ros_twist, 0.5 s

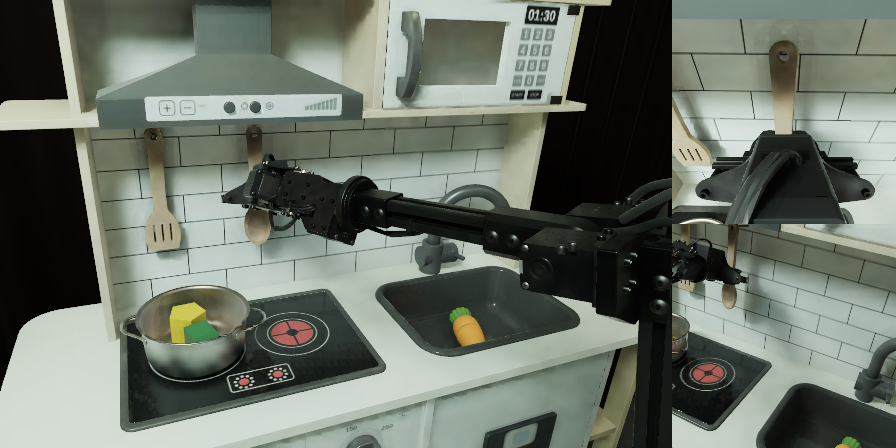R 469 126 153, 94 -4 -33, -4 -100 0, 16. Camera -102 290 358, 84 -40 -38, -42 -91 4

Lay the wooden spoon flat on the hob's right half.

twist: {linear: {x: -0.029, y: -0.002, z: 0.003}, angular: {x: 0.00, y: 0.00, z: 0.00}}
gripper: {position: 0.000}
